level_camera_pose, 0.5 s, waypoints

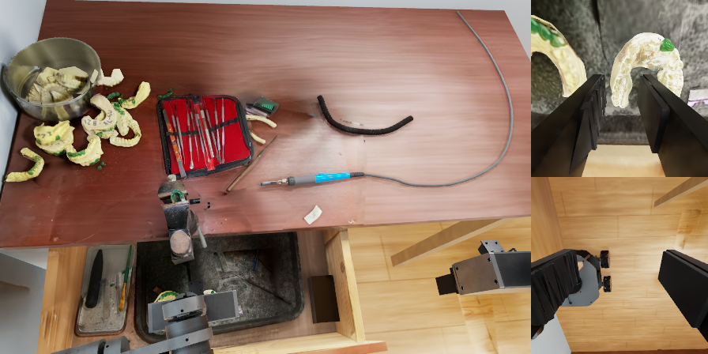R 390 567 80, 0 100 1, 100 0 5, 72. L -64 761 45, -1 100 4, 99 0 16, 29. Camera 623, 8 90 42, 100 -9 0
R597642270500600501600500505072 L484690261499600504599500516029

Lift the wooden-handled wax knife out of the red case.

L479646258501600507598498518027
